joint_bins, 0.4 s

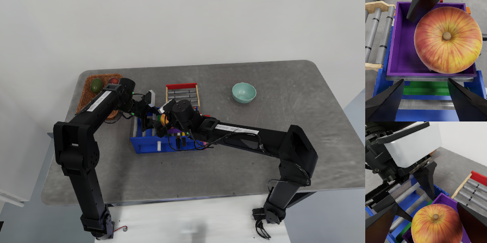R joints 49 97 69 0 8 2, 358 64 202, 68 54 -49, 64 -77 4, 87. L joints -14 111 91 -55 42 70, 381 92 142, 1 -68 -73, -100 0 -1, 60. Camera -134 23 865, 57 -4 -82, -8 -100 -1

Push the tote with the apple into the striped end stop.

128 128 128 129 128 129 254 128 129 130 126 128 130 177
